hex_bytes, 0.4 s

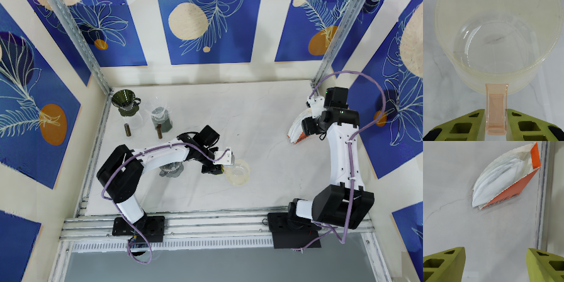R 373 735 501, 13 86 50, 97 -22 13, 47. L 18 878 391, 55 83 -5, -10 1 -99, 13. Camera 971, -2 86 51, 100 3 0

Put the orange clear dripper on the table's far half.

8008008008008008007B57C7448744AE47F23AEFFF
